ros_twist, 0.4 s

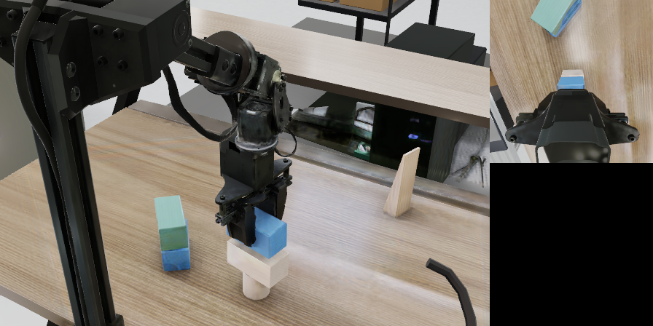R 252 26 89, -1 -1 -100, 98 -20 0, 29. Camera -229 -254 502, 73 44 -52, 52 -85 0

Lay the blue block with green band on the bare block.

twist: {linear: {x: 0.001, y: -0.001, z: -0.018}, angular: {x: 0.02, y: -0.04, z: -0.01}}
gripper: {position: 0.018}
